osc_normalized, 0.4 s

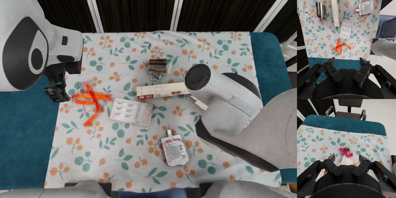R 334 -260 122, 9 -54 -83, -99 -16 -1, 85. L 325 260 304, -2 0 -100, -100 -4 2, 85. Camera 73 40 827, 37 -1 -93, 0 -100 2

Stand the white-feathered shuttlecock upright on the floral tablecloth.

[0.004, -0.024, -0.080, -0.002, -0.004, -0.004, -1.00, 0.000, 0.000, 0.000, 0.000, 0.000, 0.000, -1.00]
